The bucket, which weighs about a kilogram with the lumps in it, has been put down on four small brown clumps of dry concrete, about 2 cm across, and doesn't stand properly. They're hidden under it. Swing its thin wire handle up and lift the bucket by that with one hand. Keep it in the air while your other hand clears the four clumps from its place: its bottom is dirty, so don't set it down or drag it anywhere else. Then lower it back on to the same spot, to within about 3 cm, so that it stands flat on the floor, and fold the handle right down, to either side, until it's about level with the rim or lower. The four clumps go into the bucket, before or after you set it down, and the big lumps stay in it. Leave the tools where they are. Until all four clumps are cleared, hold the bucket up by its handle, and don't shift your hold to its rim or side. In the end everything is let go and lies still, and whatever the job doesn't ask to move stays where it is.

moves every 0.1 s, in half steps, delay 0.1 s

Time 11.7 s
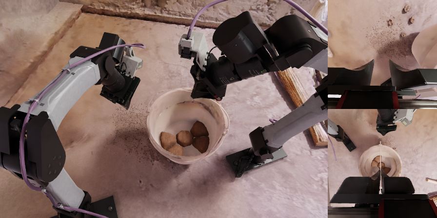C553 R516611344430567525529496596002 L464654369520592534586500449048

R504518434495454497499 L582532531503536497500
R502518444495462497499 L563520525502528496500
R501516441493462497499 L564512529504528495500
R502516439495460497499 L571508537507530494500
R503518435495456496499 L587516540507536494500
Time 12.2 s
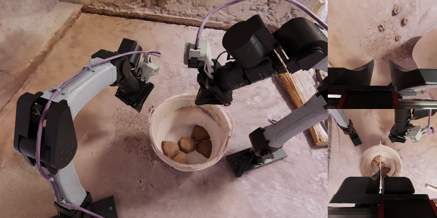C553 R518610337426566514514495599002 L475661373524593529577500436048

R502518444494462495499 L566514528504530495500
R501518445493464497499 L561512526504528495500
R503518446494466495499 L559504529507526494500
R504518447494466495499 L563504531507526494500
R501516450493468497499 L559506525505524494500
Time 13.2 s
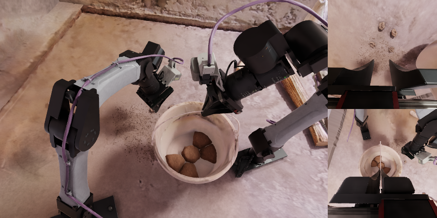C553 R521611328425566498492494600002 L490669378530593522561499421048

R500516452494470495499 L521490512505508494500
R502516453493470497499 L521490512505508494500
R501516454493472497499 L516492509504506495500
R502516457493474497499 L511494505
R499514458493474497499 L505496503
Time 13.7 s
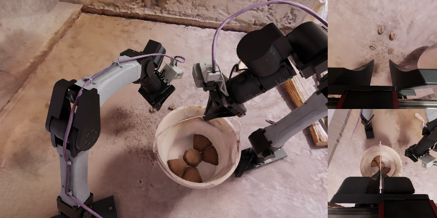C553 R522611325426566493485494599002 L492668380533592523559499419048

R498514462492476494499
R497516463492478494499
R496514465494480495499
R496514465494480495499
R495514467494482495499
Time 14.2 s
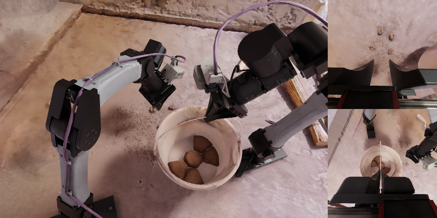C553 R523611324426566490482494598002 L493668380533592523558499419048

R496514470494484495499
R495512473493486497499
R495508478493490497499
R496504485495494497499
R499502493
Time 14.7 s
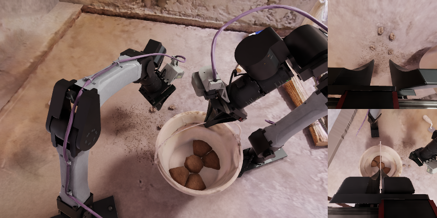C553 R522613321428567484476497597002 L493668380533592523558499419048

hold
hold
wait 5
L510522483499500502500
L519546464496500505500
L511550457492500507500
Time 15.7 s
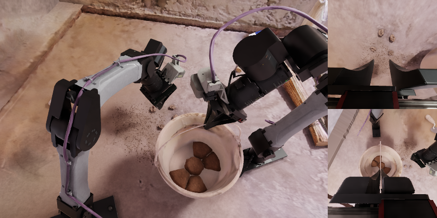C553 R522613320428568483474498597002 L495669380535591524557500418048

L503562451489496510500
L500562461494494508500
L498568457491494509500
L496562456491494509500
L492544470492494507500
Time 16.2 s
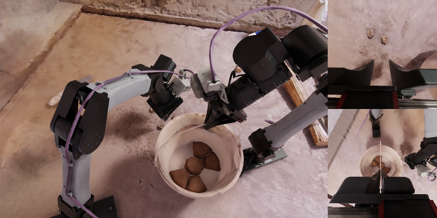C553 R522613320428568483474498597002 L499678374533592522556500417048

L486542478492494507500
L485544484494494508500
L483548484494496508500
L482548481491496509500
L484544482492496507500
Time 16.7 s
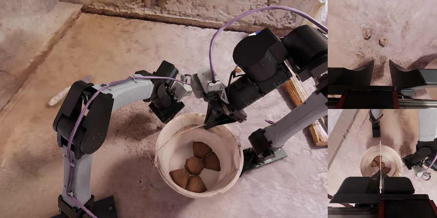C553 R522613320428568483474498597002 L501683373533592522557500418048

L486542483494496508500
L484540482494496508500
L484540482492496507500
L482534481492496507500
L482530481493496506500
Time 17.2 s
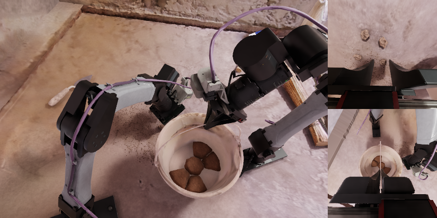C553 R522613320428568483474498597002 L501687373532592522557500418048

L482526481493496506500
L482522481493496506500
L482522481493496506500
L482522481493496506500
L486516487496498505500
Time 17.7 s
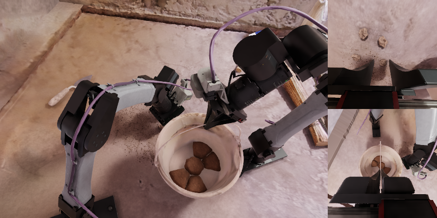C553 R522613320428568483474498597002 L500689372531593521557499418048

L492508494
L495504497
L496502498
hold
hold
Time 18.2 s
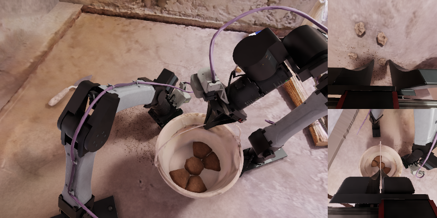C553 R522613320428568483474498597002 L499690371530593520558499418048

hold
L499498502500500500460
L499498502500500500460
L499498502500500500471
L499498502500500500481
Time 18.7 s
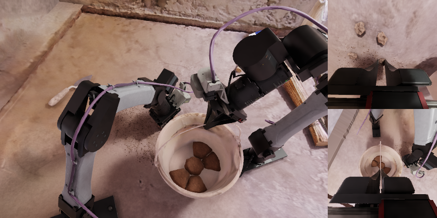C553 R522613320428568483474498597002 L499690371530593520558499418020

L499498502500500500481
L501498503500500500481
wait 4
L502468501
L502438501499500497490
L513394501494500484490
L523360502489502471490
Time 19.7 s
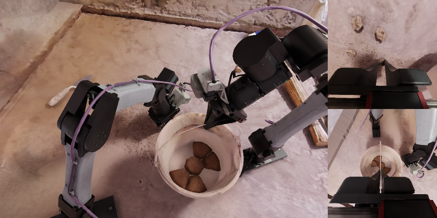C553 R522613320428568483474498597002 L497688368526595514558496419020

L533336500485502460490
L536322499487502457490
L543322489487502457490
L546326477486502458490
L549338465485502460490
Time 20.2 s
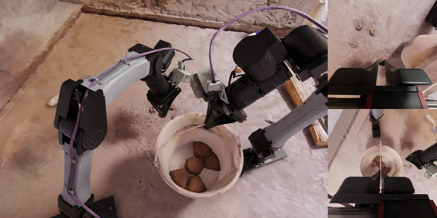C553 R522613320428568483474498597002 L501661366539592499556475421020

L550352457484500462490
L558378441482500467490
L567396425481500469490
L571432416477500474490
L571456412473500477490
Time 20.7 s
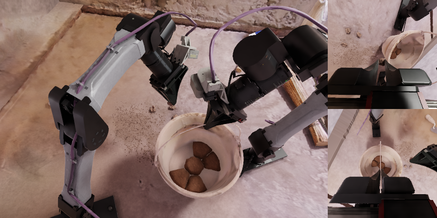C553 R522613320428568483474498597002 L509635357555583492551459425020

L560464413472498479490
L549484417473494481490
L543500416477492483490
L539512415478492486490
L533520414483494490490
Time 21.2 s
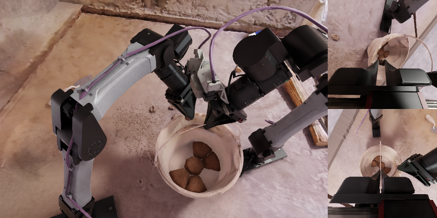C553 R522613320428568483474498597002 L521638344562576482549445433020

L528524414490496493490
L522518424495498496490
L512522431503506495490
L506530439511516494490
L498532446513522495490
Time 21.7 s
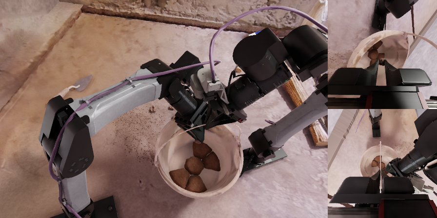C553 R522613320428568483474498597002 L527648330564574479547441434020

L495528454516528494490
L493522464518532490490
L490516469520536489490
L489514471519538487490
L491512472519540487490
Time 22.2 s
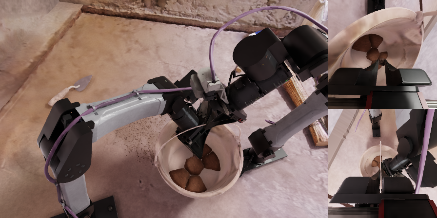C553 R522613320428568483474498597002 L526657323559576474536445425020

L491514472517540486490
L494514471516540485490
L491518472513542486490
L493518472513542486490
L495512478508532488490
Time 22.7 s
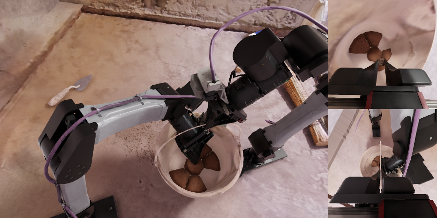C553 R522613320428568483474498597002 L524662321556577469517452414020

L494518475506530492490
L492520474503528495490
L490524473503528495490
L493520477500522496490
L493518477500522496490
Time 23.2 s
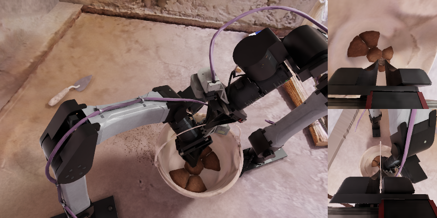C553 R522613320428568483474498597002 L523664319554577465503457410020

L493518477500524496490
L492520474499526497490
L493520477499522497490
L497512479498518495490
L498506481498512495490
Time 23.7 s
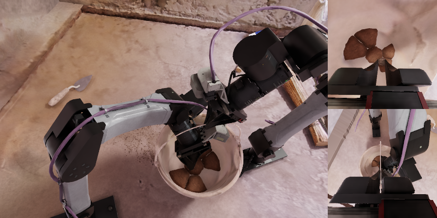C553 R522613320428568483474498597002 L522667318550578462493459409020

L498504481495510496490
L498504481495508497490
L499504482495506497490
L499504482495506497490
L499504484495506497490
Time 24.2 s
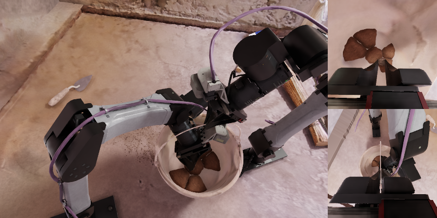C553 R522613320428568483474498597002 L522668317550577460490460409020

L499502488
L499502493
L499502497
hold
hold
